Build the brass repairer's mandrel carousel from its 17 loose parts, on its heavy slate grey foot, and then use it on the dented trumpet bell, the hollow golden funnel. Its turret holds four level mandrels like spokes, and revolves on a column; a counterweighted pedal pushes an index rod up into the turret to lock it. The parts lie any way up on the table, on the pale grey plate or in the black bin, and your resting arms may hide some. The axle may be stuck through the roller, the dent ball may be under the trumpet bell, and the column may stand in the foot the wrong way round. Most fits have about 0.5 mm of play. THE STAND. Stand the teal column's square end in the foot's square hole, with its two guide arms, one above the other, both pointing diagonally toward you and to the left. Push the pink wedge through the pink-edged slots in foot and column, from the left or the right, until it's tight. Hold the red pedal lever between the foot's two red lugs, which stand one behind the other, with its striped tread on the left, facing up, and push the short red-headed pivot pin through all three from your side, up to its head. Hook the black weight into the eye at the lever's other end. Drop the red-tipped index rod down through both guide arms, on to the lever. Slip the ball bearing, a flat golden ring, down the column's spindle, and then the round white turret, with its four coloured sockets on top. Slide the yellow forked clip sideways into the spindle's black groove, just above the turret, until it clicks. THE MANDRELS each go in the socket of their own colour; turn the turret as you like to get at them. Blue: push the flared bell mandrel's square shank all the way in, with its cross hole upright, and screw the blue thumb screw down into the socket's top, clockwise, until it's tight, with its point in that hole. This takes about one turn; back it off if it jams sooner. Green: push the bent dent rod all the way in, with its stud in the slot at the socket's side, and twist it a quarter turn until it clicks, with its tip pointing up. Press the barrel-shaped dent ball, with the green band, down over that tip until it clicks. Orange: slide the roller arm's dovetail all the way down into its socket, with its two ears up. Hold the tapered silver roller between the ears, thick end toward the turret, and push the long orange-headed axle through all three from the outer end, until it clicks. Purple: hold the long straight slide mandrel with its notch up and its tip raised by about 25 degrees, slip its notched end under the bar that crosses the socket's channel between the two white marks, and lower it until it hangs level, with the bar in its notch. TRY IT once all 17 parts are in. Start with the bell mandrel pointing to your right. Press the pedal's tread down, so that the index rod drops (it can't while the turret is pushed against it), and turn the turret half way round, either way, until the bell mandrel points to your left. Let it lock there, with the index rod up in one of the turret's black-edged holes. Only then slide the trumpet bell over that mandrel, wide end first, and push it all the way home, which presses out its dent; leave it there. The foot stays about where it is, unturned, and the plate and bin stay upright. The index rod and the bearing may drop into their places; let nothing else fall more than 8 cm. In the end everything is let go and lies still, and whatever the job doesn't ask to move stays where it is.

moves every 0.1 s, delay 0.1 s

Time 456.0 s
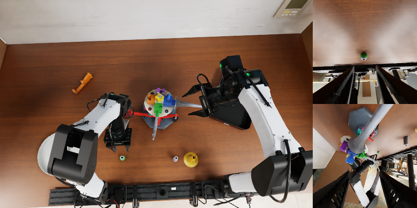C569 R529673311427568496532529410064 L470713277504587451600498505047

L498501499
L500501500
L500500500
hold
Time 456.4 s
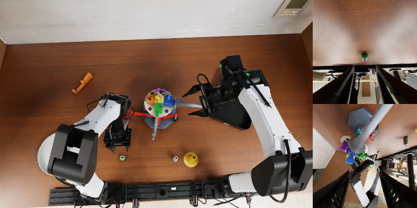C569 R529673311427568496532529410064 L470713277503587451600500505047

L500509495
L500517492
L500517490
L500514490
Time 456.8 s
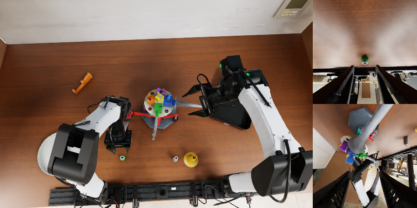C569 R529673311427568496532529410064 L469717275503587452600499506047

L500512492
L500510493
L500509494499500501500
L501505496
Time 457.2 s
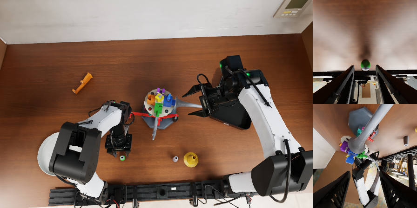C569 R529673311427568496532529410064 L469721273503587451600500505047

L501505496
L500506497
L500507496
L500507496
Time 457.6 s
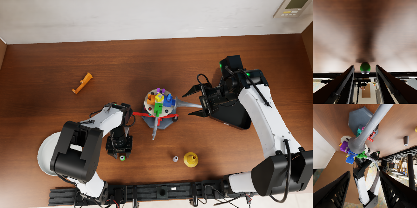C569 R529673311427568496532529410064 L469723272502587451600500505048

L500504497
L500501498
hold
hold
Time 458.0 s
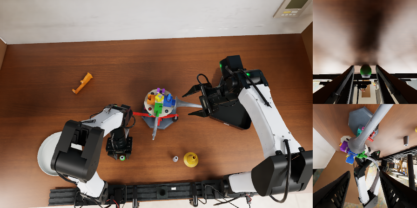C569 R529673311427568496532529410064 L469725271502587451600501506048

L501500500500500500460
L501500500500500500460
L501500500500500500474
L500500500500499500480
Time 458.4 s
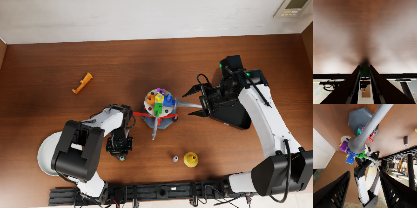C569 R529673311427568496532529410064 L469725271502587451600501505021

L500500500500500500480
L500500500500500500480
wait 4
R496498487499501500500 L497480495497497503490
R492497475498502499500 L494460489494495507490
R490495460498503499500 L502447501507492511490
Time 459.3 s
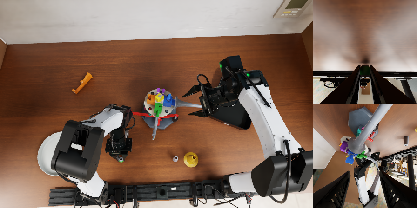C569 R529673310427568496532528410064 L468722267500583445600504506021

R487493451 L513444522524491512490
R489496451 L525443525537488510490
R491499455498502499500 L531443520541485508490
R493502462497502499500 L536444514542481500490
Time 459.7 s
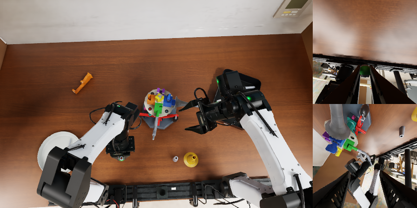C569 R525671295427568497532530410064 L473705269493593463598512512021

R495503466497502499500 L538445512541478494490
R496504471498501499500 L540445510537475485490
R497504473498500499500 L542444509534475478490
R498503483 L544443507528476470490
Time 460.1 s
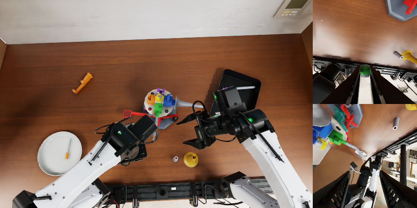C569 R523670284426568496532530410064 L487689270504600504596495527021

R500503491 L545441506523478465490
R500504496 L540450507516483467490
R500505497 L534459507511488471490
R501504497 L518482513506491483490
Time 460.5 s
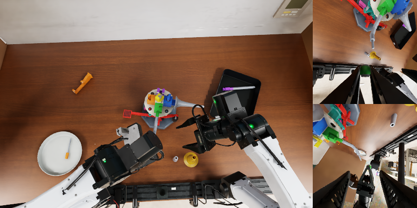C569 R522670281426567496532529410064 L502674272535589530582455536021

R501504497 L504501518502493493490
R500503498 L496512517500495499490
R500502498 L496512514
L497509509500500501490
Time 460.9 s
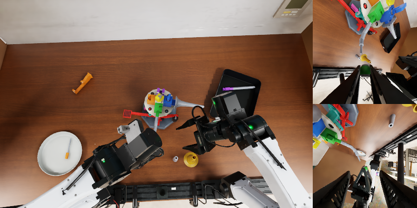C569 R522671280427568496532528410064 L505674277540584537574446541021

L497507507
L498504505
L499501502
hold
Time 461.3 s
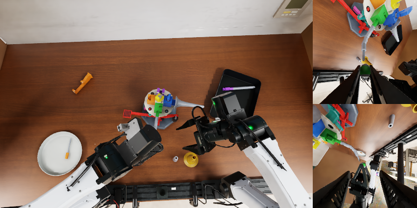C569 R522671280427568496532528410064 L504676279539584537574448542021

hold
L499498501
L499498501
hold
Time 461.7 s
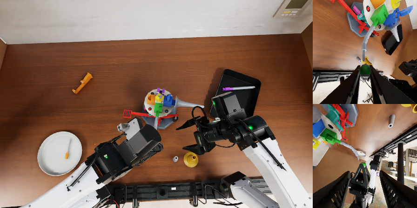C569 R522671280427568496532528410064 L504676279539585537574448542021

hold
hold
hold
hold
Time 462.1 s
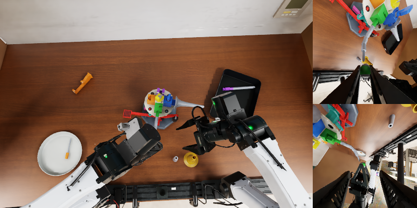C569 R522671280427568496532528410064 L504676279539584536575448541021

hold
hold
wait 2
L499501501499500500490
L499501502498502499490
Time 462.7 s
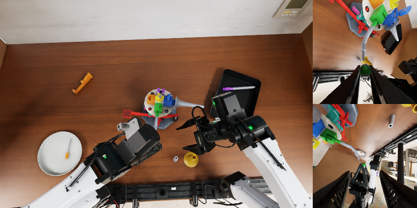C569 R522671280427568496532528410064 L504676279540584537574447541021

L498501501498503498490
L499502500498504498490
L500501498498504499490
L501500498499503500490
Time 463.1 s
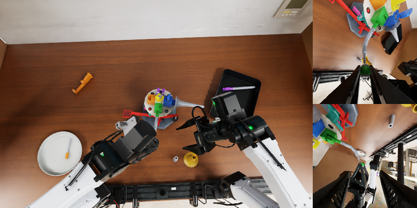C569 R522671280427568496532528410064 L503676280541584535574447541021

L501500498
hold
hold
hold
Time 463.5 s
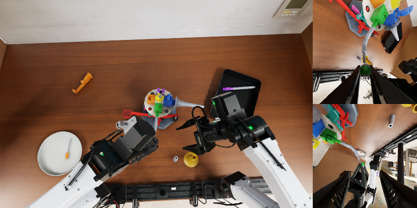C569 R522671280427568496532528410064 L503676280542584534574446540021

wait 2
L500501500499500499490
L499501501498501498490
L499502502
L500502502
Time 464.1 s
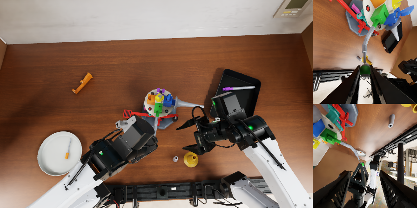C569 R522671280427568496532528410064 L503676280543584533574446541021

L502503501
L502504501
L501504502
L501505503
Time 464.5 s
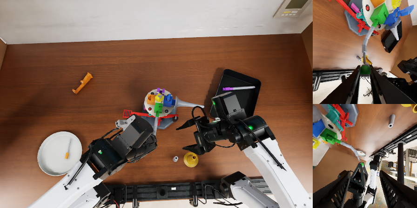C569 R522671280427568496532528410064 L503676281544584532574446540021

L501506503
L501506503
L501506502
L501505502
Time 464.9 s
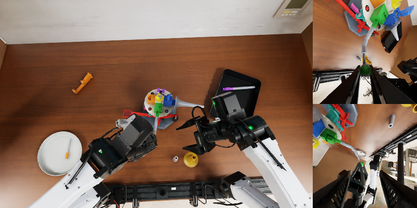C569 R522671280427568496532528410064 L503677281544584532574446540021

L501505501
L501505501
L500504501
L500502501
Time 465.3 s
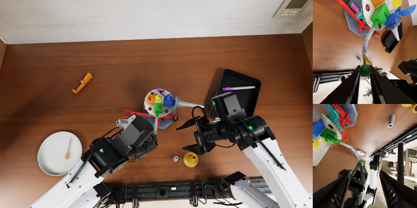C569 R522671280427568496532528410064 L503677281544584532574446540021

hold
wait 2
L501500500502498501490
L502500500504497502490
L500502502504496502490
